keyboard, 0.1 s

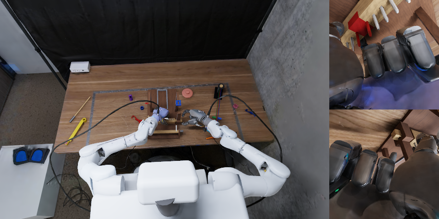R 134 1223 596, -50 87 -3, -6 -7 -100, 51, tips -66 -136 238, -63 -196 238, -27 -148 136, -6 -149 133, 15 -156 127. L 20 1267 610, 11 99 -3, 4 3 100, 25, tips -53 155 228, -53 191 229, -23 156 128, -5 159 123, 14 165 116. Camera 1304, 0 87 48, 100 0 0

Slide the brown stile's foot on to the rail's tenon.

R> a1 f1 w3 i1 q1 z2 L> x25
